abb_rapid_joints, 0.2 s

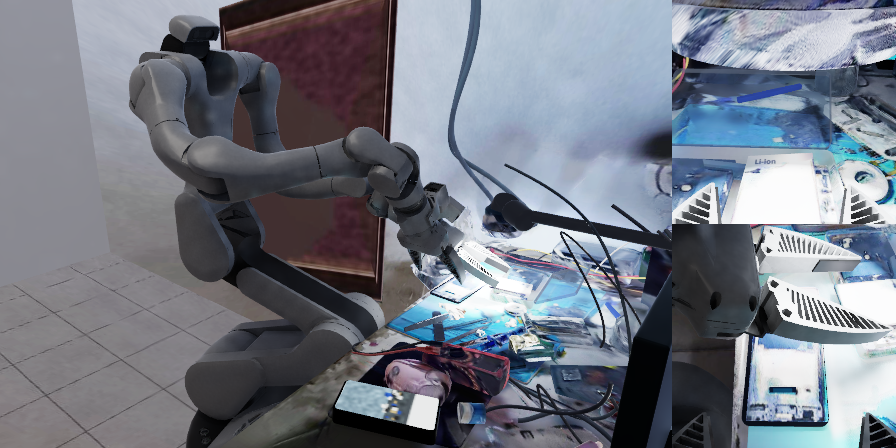R joints -30 -38 -52 -84 13 -48 62, 371 -59 81, 19 54 -82, 95 -32 1, 94. L joints 73 -6 15 -91 0 38 6, 485 48 49, 90 -15 -42, -17 -99 0, 79. Base. Camera 577 -1188 604, -35 87 -34, 93 38 0
T_ROB_R: MoveAbsJ [-29.8,-37.7,-51.9,-83.6,13.5,-47.6,62.0], vmax, fine, tool0;
T_ROB_R: g_MoveTo 93.8;
T_ROB_L: MoveAbsJ [73.1,-5.6,14.6,-91.2,-0.1,38.1,6.5], vmax, fine, tool0;
T_ROB_L: g_MoveTo 78.8;
Set_base [0.0,0.0,0.0];

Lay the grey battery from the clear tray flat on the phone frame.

T_ROB_R: g_MoveTo 94.1;
T_ROB_L: MoveAbsJ [71.9,-5.0,15.1,-89.3,-2.2,37.0,7.3], vmax, fine, tool0;
T_ROB_L: g_MoveTo 79.6;
Set_base [0.0,-0.1,0.0];
